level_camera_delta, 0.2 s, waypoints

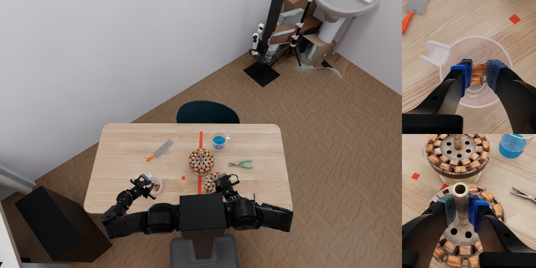R 60 1198 388, -34 57 75, 91 -1 42, 14. L -296 1258 393, 44 65 62, 81 0 -58, 17. Camera 1370, -2 88 48, 100 2 0

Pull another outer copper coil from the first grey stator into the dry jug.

R502508495495502500486 L501499503501500499483
